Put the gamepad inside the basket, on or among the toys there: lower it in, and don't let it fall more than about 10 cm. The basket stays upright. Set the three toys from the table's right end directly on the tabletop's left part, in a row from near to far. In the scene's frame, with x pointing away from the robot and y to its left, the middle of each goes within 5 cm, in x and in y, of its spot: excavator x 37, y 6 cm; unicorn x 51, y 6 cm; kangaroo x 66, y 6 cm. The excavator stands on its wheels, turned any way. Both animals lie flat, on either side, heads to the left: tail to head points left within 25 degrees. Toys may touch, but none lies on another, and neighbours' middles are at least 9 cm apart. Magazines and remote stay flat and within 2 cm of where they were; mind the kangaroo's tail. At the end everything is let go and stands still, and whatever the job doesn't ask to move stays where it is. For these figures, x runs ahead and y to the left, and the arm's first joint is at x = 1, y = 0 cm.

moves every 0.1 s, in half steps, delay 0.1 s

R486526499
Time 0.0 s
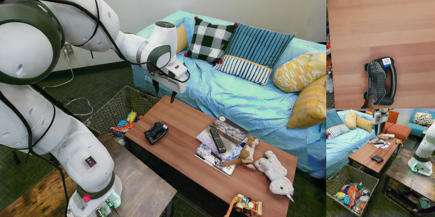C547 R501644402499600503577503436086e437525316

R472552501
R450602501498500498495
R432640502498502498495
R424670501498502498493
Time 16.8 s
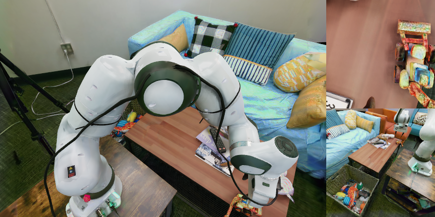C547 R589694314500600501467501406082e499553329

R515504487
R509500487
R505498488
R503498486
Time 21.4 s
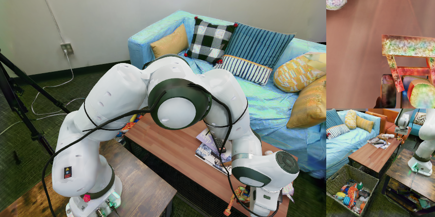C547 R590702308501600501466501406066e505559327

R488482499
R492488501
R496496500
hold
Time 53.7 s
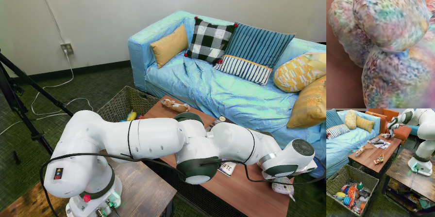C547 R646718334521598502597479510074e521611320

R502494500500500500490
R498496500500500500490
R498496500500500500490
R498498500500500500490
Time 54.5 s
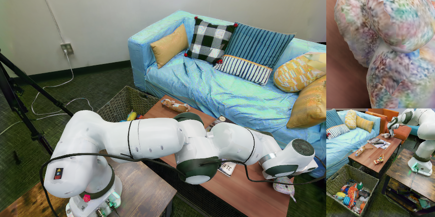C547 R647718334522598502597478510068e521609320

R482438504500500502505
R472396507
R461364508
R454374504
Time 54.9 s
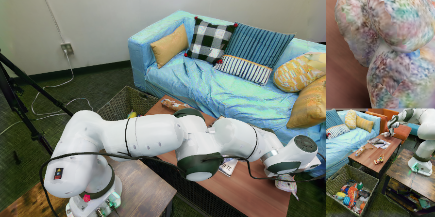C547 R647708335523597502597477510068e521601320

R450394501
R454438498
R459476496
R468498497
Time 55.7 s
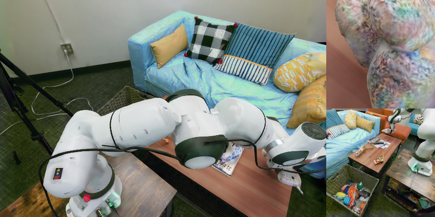C547 R642696335521598502597479510068e519585320

R496494502
R498494502
hold
hold
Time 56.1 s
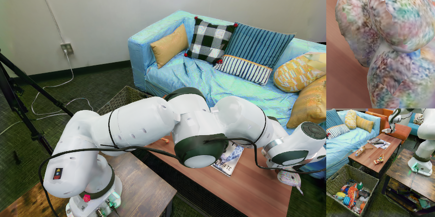C547 R641694335521598502597479510068e518584320

R500502502
R502504502
hold
hold
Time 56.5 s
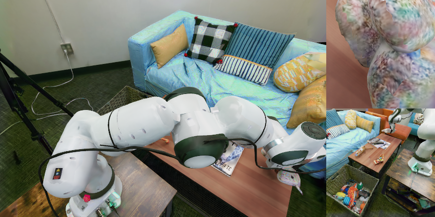C547 R641695336521598502597479510067e518583320

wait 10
R479500514500508500500
R456500528502518502500
R409498556503538506500
R366492578503554510500
R331480590501566512500
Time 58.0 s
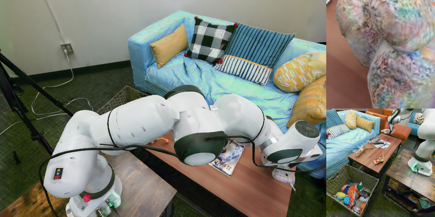C547 R635697343520598503598480498067e516579324

R313472587499572512500
R302466580499576512500
R300464572499580512500
R301466568499580510500
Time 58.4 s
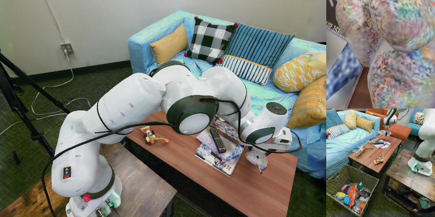C547 R612697360514599497593486466067e508568336

R305468566499582508500
R307470568497582506500
R311470567497582506500
R311472567496582504500
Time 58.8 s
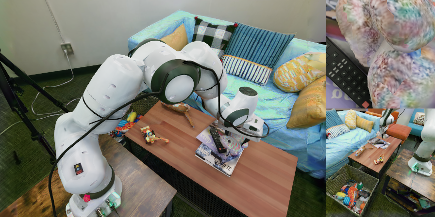C547 R587696375509599492575488435067e496558347

R313470567495582507500
R313470565493582507500
R317470567493582507500
R319472569492582505500
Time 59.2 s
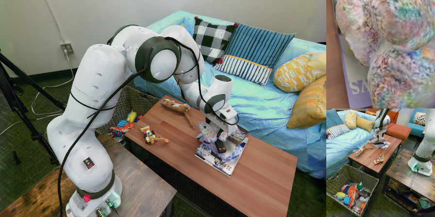C547 R561696390504599488547487413067e484552355

R321472568490582503500
R323474566488582503500
R325474568486582501500
R327476568486582501500
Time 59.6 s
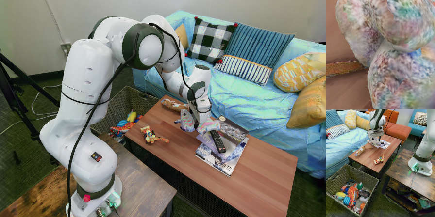C547 R536695405498599483513484402067e473549361

R330476570486582501500
R334484569484580499500
R336490569482580500500
R370532554484566499500
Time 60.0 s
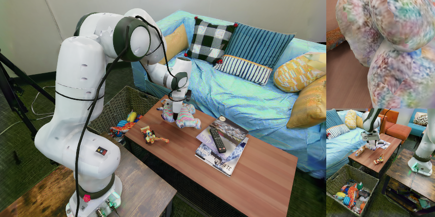C547 R511695418493598480477478405067e465549366

R405574541488550501500
R451600518490534501500
R484612503492522501500
R502594502496516500500
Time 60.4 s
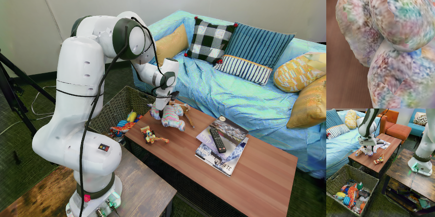C547 R499706423489597477462474411067e461555372

R507574505498512500500
R505550508500512502500
R503536510500510502500
R501520510500510502500
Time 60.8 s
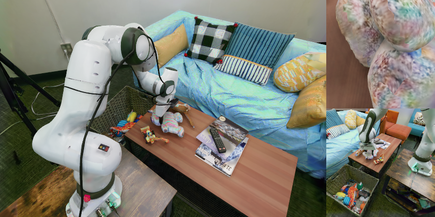C547 R499717422490596476461474412067e463562378

R501508508500510502500
R501500508500510502500
R499498506500510502500
R498498504500510502519
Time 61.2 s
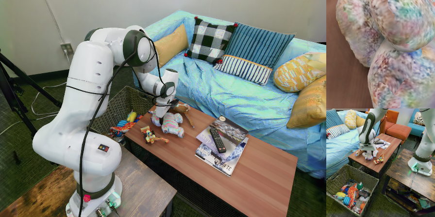C547 R500718423490596476460474412067e464564379

R498498502500510502519
R498498500500508502512
hold
hold
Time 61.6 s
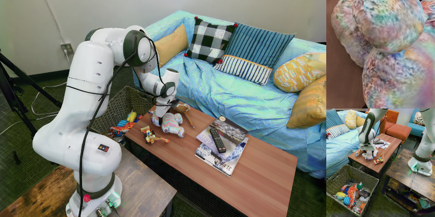C547 R500718423488597477457474413084e464564379

R498498496
R496498498
R498498498
R498498496
R498498498
hold
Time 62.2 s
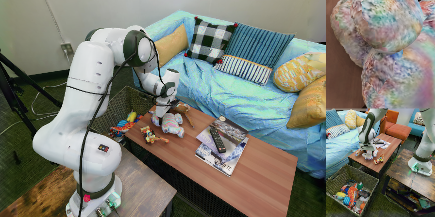C547 R499718423488596477457474414084e464564379

R503474506
R505450512
R510414519
R514384523
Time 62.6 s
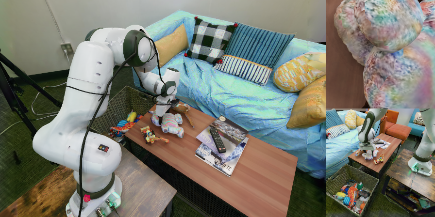C547 R499715425487596477457473414084e463561377

R518352520507498493500
R519330512513498489500
R512328497517498484500
R500332480519498484500
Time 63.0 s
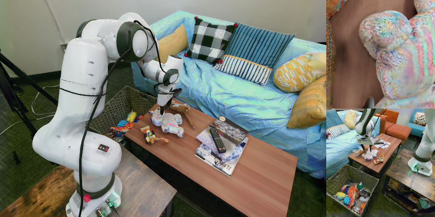C547 R503695432489598483456480413084e461552370

R489368469515498487500
R487402465511498491500
R489444467505498491500
R493476470501498494500
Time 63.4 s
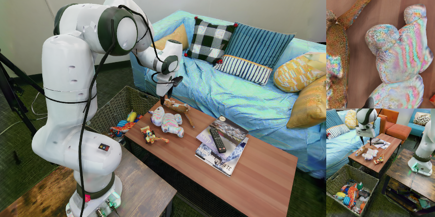C547 R502677431492599490455488412084e458541359

R496494474499498494500
R498500478499496494500
R500500482499496494500
R501498486499496494500
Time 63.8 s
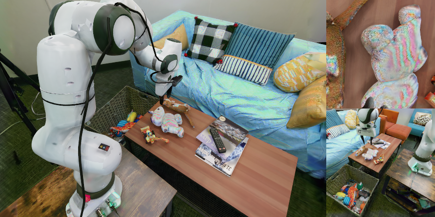C547 R502677429492599489455487411084e457540357

R501496490501498494500
R502496496
R502496498
hold
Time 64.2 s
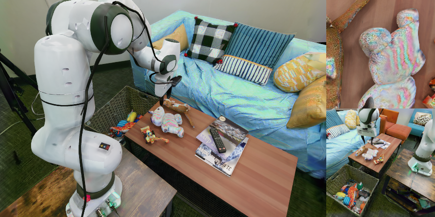C547 R502676428495599490456488411084e456539356

hold
hold
hold
hold
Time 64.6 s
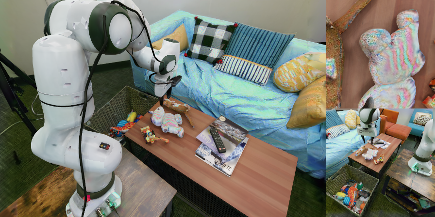C547 R502676428495599490456489411084e456538356

hold
hold
hold
hold
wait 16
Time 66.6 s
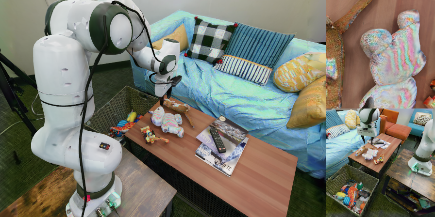C547 R502676428495599490456489411084e456539356

hold
hold
hold
hold
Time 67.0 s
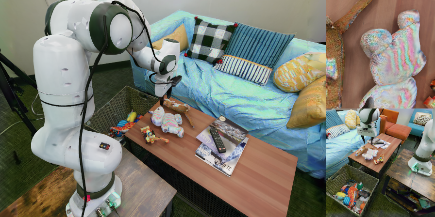C547 R502676428495599490456489411084e456539356

done
